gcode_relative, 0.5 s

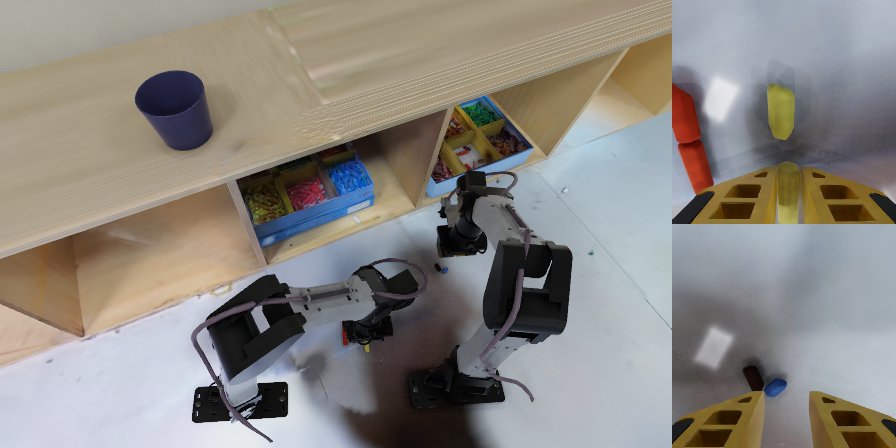R 300 -274 57, 5 1 -100, 2 -100 -1, 22. L 121 -47 22, -7 -2 -100, 2 -100 2, 10. Camera -99 31 913, 50 -3 -86, -6 -100 0

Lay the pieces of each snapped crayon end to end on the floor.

T1 G91 G1 X-3.2 Y-0.7 Z-4.2 A-0.2 B0.6 C-0.4 S22.7
T2 G91 G1 X-0.4 Y1.1 Z-1.9 A0.5 B0.1 C0.1 S0.0
